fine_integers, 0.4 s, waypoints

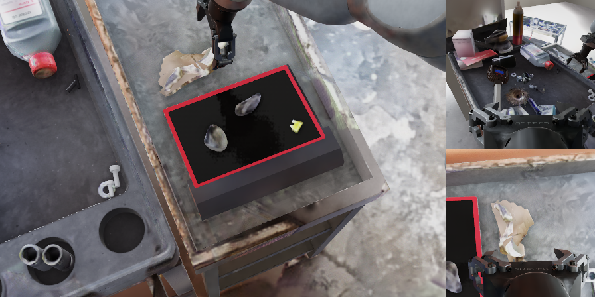R 618 -43 -147, 5 23 -97, 99 9 7, 100. L 291 455 174, 73 -33 -59, -38 -92 5, 102. Camera 79 25 865, 31 -6 -95, -18 -98 0
61787,-4277,-14701,-20206,-22254,-3054,10002,29146,45542,17418,25826,-4775,12868,10180

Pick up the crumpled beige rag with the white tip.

60656,-4406,-9188,-20193,-22246,-3103,10004,29146,45542,17418,25826,-4775,12868,10180
